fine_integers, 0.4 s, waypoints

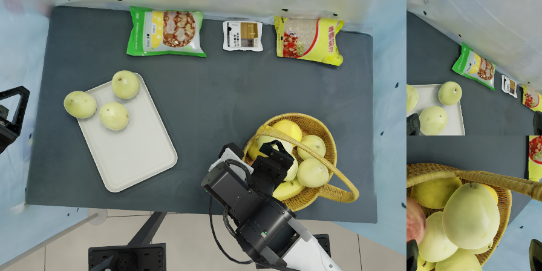R 262 -134 151, 53 -40 -75, 67 -35 66, 91. L 368 316 332, 80 -27 -53, 13 -79 60, 92. Camera 268 24 711, 10 -3 -99, -5 -100 2
26187,-13383,15080,21237,12225,3645,9086,36762,31607,33213,23093,5437,11166,9196

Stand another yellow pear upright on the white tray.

26244,-14970,13904,20936,12502,3068,9152,36755,31587,33210,23096,5411,11167,9310
